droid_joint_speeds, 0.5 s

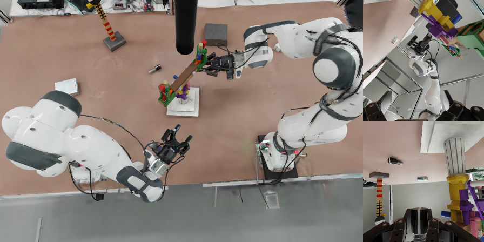R joints -6 11 30 -141 103 119 30, 402 -119 217, 1 97 -24, -100 2 3, 28. L joints -83 17 -30 -147 115 83 65, 51 -20 262, 73 -67 11, 42 58 70, 84. Camera -177 11 1164, 29 -1 -96, -6 -100 0

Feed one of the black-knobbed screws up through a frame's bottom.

[0.12, -0.19, 0.14, -0.20, 0.94, 0.22, -0.29, 1.00, 0.00, 0.00, 0.00, 0.00, 0.00, 0.00, 0.00, 0.00]
